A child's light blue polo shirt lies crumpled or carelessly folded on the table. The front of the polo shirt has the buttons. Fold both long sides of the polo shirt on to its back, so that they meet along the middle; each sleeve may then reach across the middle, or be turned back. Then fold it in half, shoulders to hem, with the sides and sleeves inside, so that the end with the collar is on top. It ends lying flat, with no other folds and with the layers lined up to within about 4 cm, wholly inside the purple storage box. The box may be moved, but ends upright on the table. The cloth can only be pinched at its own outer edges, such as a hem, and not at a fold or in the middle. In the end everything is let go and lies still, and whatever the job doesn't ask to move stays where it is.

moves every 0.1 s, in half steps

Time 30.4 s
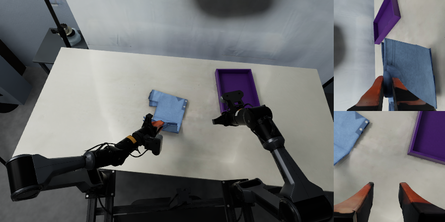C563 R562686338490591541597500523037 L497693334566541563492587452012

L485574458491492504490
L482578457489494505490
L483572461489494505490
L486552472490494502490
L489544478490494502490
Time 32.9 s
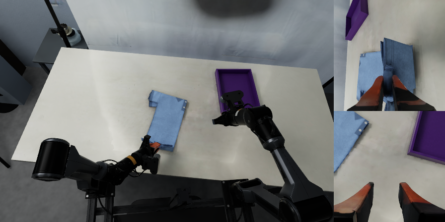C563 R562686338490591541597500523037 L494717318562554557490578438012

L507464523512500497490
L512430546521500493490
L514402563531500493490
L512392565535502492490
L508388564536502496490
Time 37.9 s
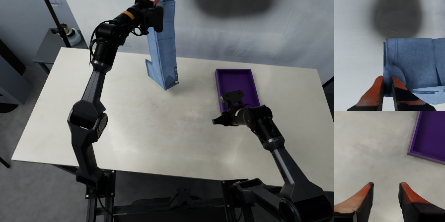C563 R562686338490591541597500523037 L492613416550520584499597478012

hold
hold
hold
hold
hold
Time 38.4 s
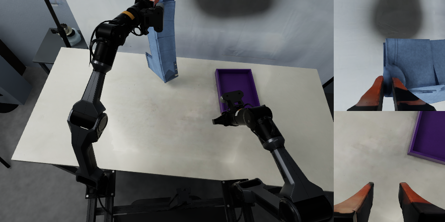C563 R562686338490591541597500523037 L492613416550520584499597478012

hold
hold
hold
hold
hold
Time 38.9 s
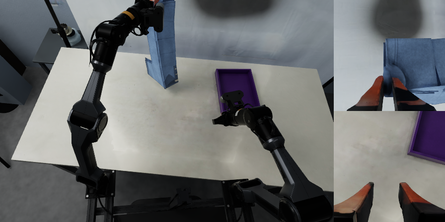C563 R562686338490591541597500523037 L492613416550520584499597478012

hold
hold
hold
hold
hold
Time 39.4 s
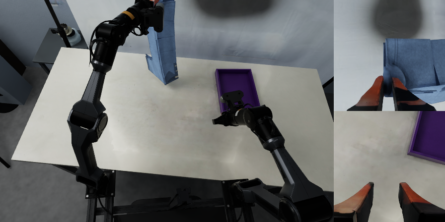C563 R562686338490591541597500523037 L492613416550520584499597478012

hold
hold
hold
hold
hold
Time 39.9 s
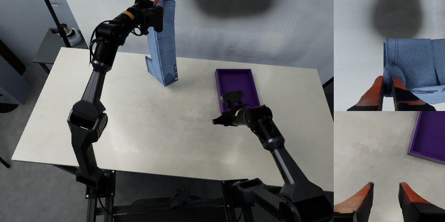C563 R562686338490591541597500523037 L492613416550520584499597478012

hold
hold
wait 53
L501516475496500499490
L501532451492500500490
L504542434494500499490
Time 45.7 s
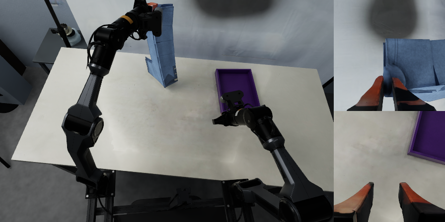C563 R562686338490591541597500523037 L490615413549523584498597475012

L507542429
L510540426503502497490
L509540428505502497490
L509542428508502498490
L509542428510504498490
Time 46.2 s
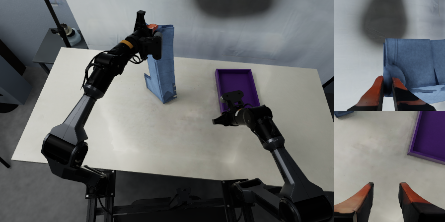C563 R562686338490591541597500523037 L491625396550523583499597474012

L509544430512504499490
L507548431514504499490
L509546437512502499490
L506542445512502499490
L507536456510502500490
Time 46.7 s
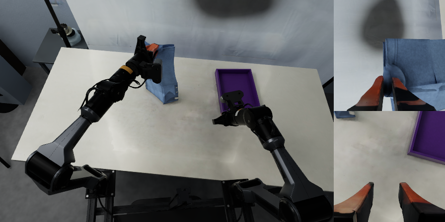C563 R562686338490591541597500523037 L492634382552516584499598482012

L506524472508502500490
L505520478506502501490
L504520479507502503490
L502520479
L502518481
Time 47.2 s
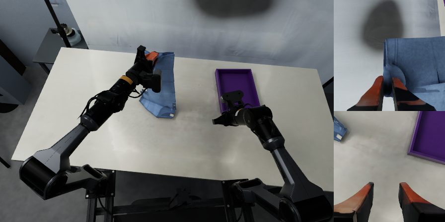C563 R562686338490591541597500523037 L491638378552513584499599485012

L502514483504500501490
L504514483
L502514483504500501490
L503516485
L504512489
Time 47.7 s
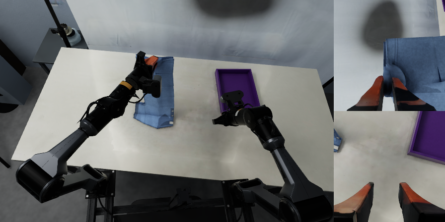C563 R562686338490591541597500523037 L491640375552512584498599487012

L505508493
L503506497
L503506497
L503506497
L503506497
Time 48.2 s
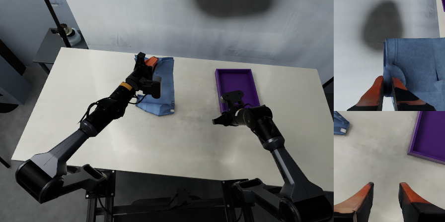C563 R562686338490591541597500523037 L491640374552511584498599488012

L503504497
L504502499
hold
hold
hold
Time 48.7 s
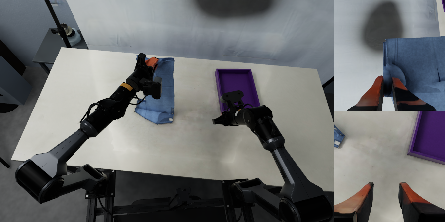C563 R562686338490591541597500523037 L492641374553511584499599488012

hold
hold
hold
hold
hold
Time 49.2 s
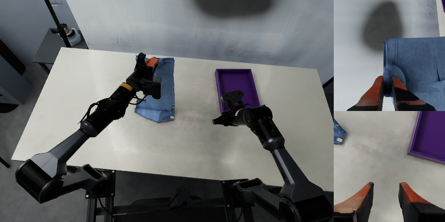C563 R562686338490591541597500523037 L492641374553511584499599488012

hold
hold
hold
hold
hold
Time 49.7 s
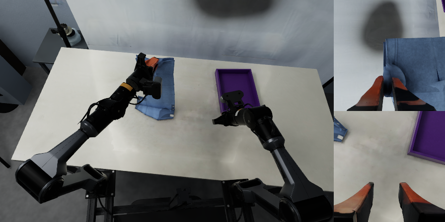C563 R562686338490591541597500523037 L492641374553511584499599488012

hold
hold
hold
hold
hold
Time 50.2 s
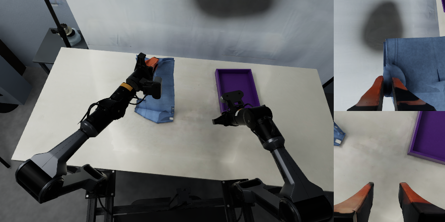C563 R562686338490591541597500523037 L492641374553511584499599488012

hold
hold
hold
hold
hold
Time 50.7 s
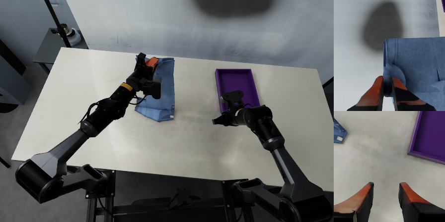C563 R562686338490591541597500523037 L492641374553511584499599488012

hold
hold
hold
hold
hold
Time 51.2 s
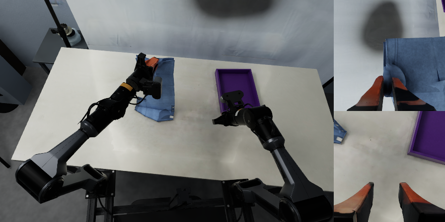C563 R562686338490591541597500523037 L492641374553511584499599488012

hold
hold
hold
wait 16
R489508498503488505500 L511486522489504498490
R479514498505476511500 L524474546477506497490
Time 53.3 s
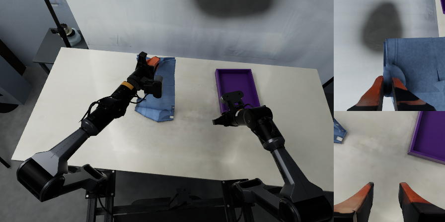C563 R562687338488591540597501525037 L494640376554513583499599485012

R469516501509468514500 L522466565465504497490
R466510505514466517500 L510468576457500499490
R470504513520468518500 L488478576451492500490
R473502516524470517500 L472488576449488503490
R480496523530474514500 L466490571462486502490
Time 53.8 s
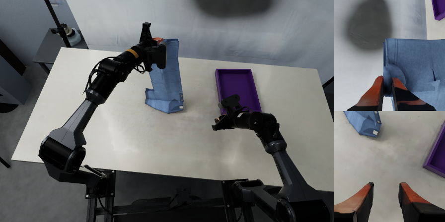C563 R556690338469584544588508546037 L495633392552536577500591458012

R487494525534478513500 L468490570474486502490
R501490531537484510500 L479488570488488503490
R509488533540488506500 L485486571496490501490
R508488525529494504500 L489482570502492502490
R503490516516498500500 L488480568506492501490
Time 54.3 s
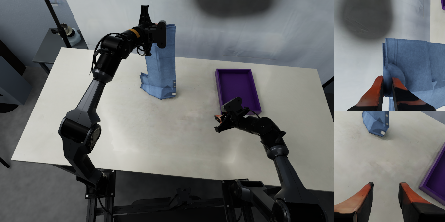C563 R556689343459572557582502557037 L493631408546541579503588453012

R502494508506500501500 L488478558508494500490
R501496504 L488476550511494502490
R501496504 L489472541513496501490
R501496504 L487470534513496501490
R501496504 L487474525511498502490
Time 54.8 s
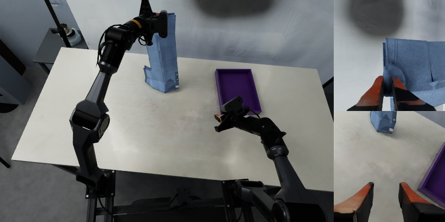C563 R556688344459571558582501557037 L493628418544535582504591459012

L488474519511498504490
L487474515511498504490
L488476511509498502490
L487480507507498503490
L489478505507498503490
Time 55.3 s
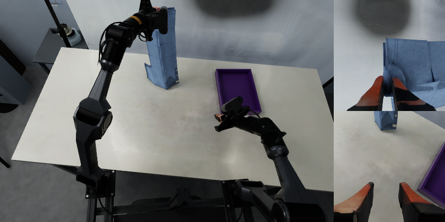C563 R557688344459571558583501556037 L493625421543531584504593463012

L489476505507498503490
L489474505509498502490
L488478503507500503490
L490484500
L490488500
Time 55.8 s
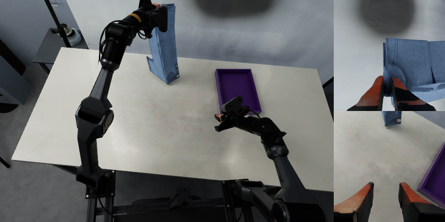C563 R557688344459571558583501556037 L492622422543529586503594467012

L489492498
L491492498
L491492498
L493492497
L497494497
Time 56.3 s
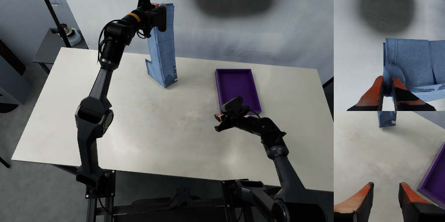C563 R557688344459571558583501556037 L491622422542529586502594467012

L499494496
L499496496
L500496498
L500496498
L500496498
